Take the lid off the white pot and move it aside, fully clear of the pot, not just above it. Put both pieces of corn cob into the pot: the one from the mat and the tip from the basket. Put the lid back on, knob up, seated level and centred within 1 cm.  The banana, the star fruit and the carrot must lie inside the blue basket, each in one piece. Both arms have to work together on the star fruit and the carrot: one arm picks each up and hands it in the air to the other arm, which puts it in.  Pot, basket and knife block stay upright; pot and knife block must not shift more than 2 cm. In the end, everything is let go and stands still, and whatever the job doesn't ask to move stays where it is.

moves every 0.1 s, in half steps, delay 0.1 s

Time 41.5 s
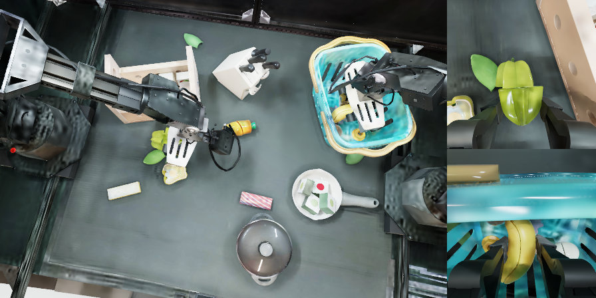C576 R574672314510599508483493598030 L469676301467594511523497597044

R506514499
R506508499
R506508499
R504506499
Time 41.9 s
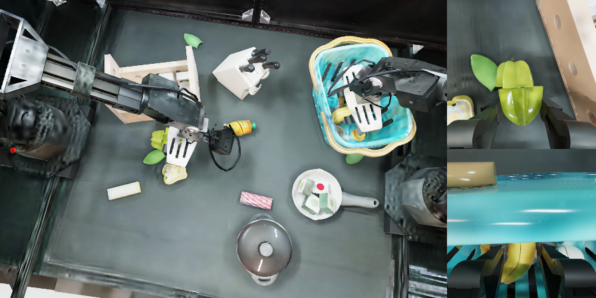C576 R575673314511599508483494598030 L469676301467594511523497597044

R504506501
R504506501
R504506501
R504504501
R504504501
R504504501
R502504500
R502504502
R502504502
R502504502
R502504502498500500514
R502504502498500500514
R502504500498500498512
R504504501
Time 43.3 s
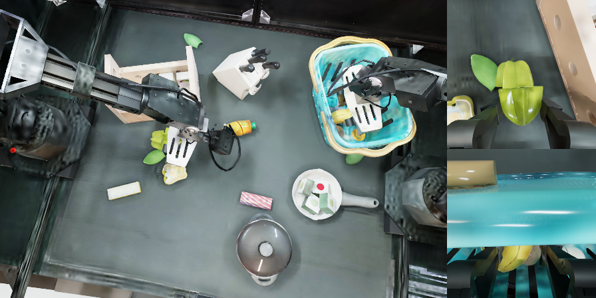C576 R575673314511599507483495598043 L469676301467594511523497597044

R502504502
R504504501
R502504502
R502482502 L508480501
R502462502500500500500 L512462498
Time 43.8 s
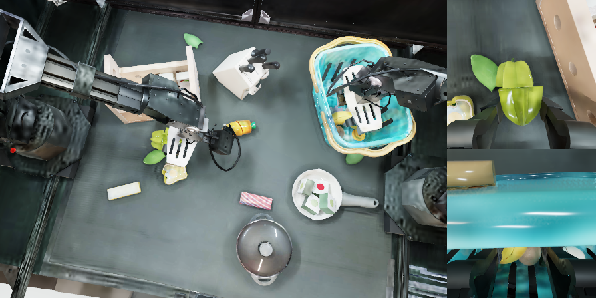C576 R575673314512599507483495598043 L468676301466594511523497597044

R502418502 L534426495499508496490
R502388502 L551398493499514492490
R484366500500490500521 L581394490502558486490
R463360497498478500520 L603402489505598481490
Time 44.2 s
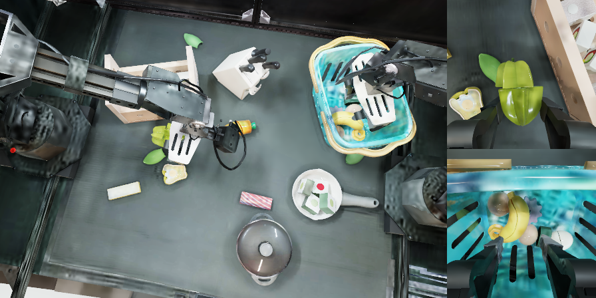C576 R574655314511599507481495598052 L474663301469594514535497594044

R418382494494456501511 L617416485510622482490
R385406490490436501500 L619424485514626486490
R361436488488426504500 L618432489521624493490
R351454487489424506500 L618436491526620496490
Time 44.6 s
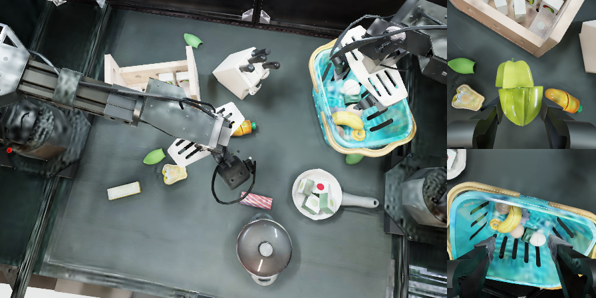C576 R558637312507600506449499586062 L494650298495594535591490541044

R351464489493428509500 L614438490531608502490
R357468489495434509500 L610440490533598503490
R378474492497446508500 L591446489531580504490
R396478493497454508500 L579452490527566504490
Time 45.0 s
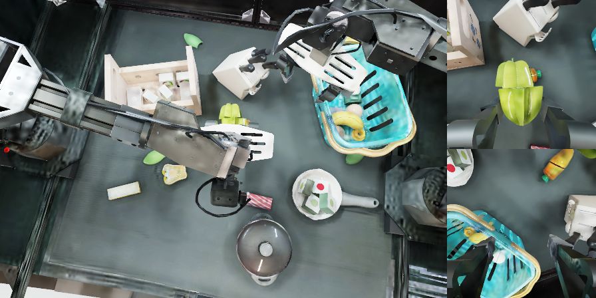C576 R534631310500600503418498557062 L511642296516586548597494478044

R427482497499468508500 L557462492520546501490
R447484498499478506500 L544470494516532500490
R471490498501488504500 L529476494508518499490
R486494498500494502500 L520482495504508497490
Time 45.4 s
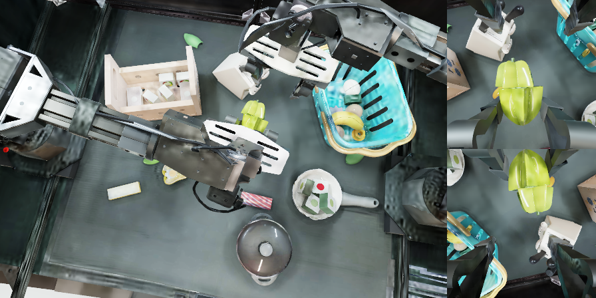C576 R525629310497600501410497544062 L518639295524582551590500457044

R492496497 L511484494
R494496499 L509486495
R496496499 L509486495
R496496499 L509486495
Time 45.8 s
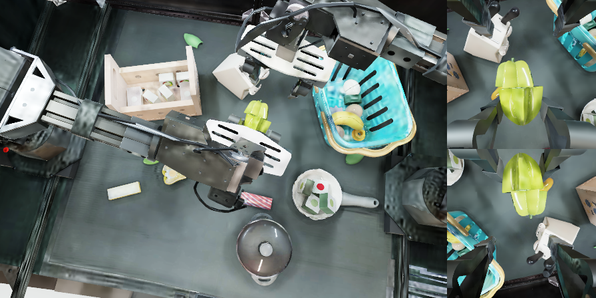C576 R524629310497600501410496544062 L518638295524582551590500457044

R496496499 L509486495
R496496499 L507490495
R496496499 L503494495
R496498499
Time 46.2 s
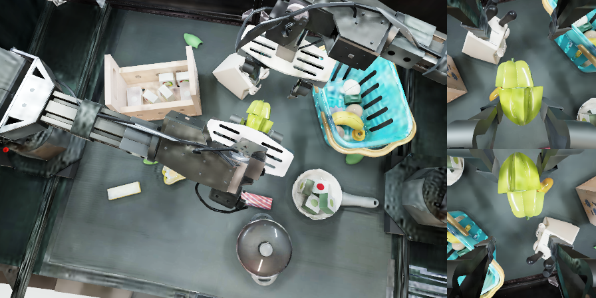C576 R524629310497600502410496543062 L519637294526582551590499456044

hold
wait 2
R487508496500494500500
R478518491500488500500
R474530473500490500500
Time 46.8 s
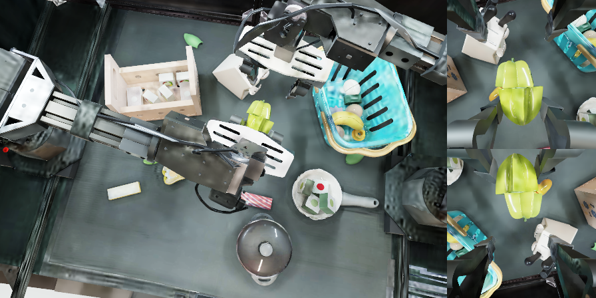C576 R522630309496600501408496540062 L519637294526582551590499456044

R476538461500494500500
R482538460
R491536465
R499524480
